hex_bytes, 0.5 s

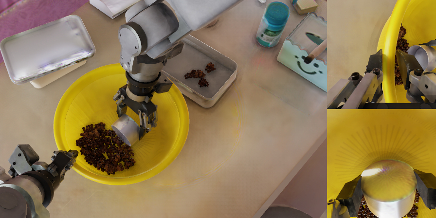R -77 818 382, -20 96 -21, 72 -1 -70, 64. L -192 765 291, 13 77 62, 57 -57 59, 20. Camera 853, 0 88 47, 100 0 0

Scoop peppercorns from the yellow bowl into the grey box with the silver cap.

6B17F186C7F87DD80ABC8800800800800800800FFF
